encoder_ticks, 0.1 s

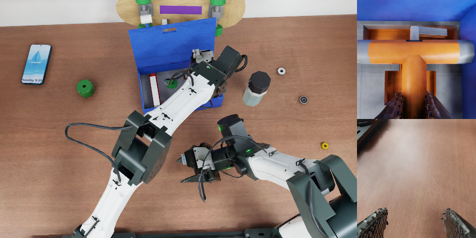R joints 26 94 31 5 -61 -55, 192 12 72, -15 89 -42, 98 18 2, 49. L joints -40 142 122 -50 -21 -44, 471 -61 55, 48 6 -87, 14 -99 1, 20. Camera 23 20 891, 37 0 -93, -3 -100 -1
2346,3119,2404,2104,1356,1417,49,1591,3664,3437,1483,1809,1545,20

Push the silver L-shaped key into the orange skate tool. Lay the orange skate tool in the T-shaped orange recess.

2346,3119,2404,2104,1356,1417,50,1597,3669,3430,1491,1816,1551,0
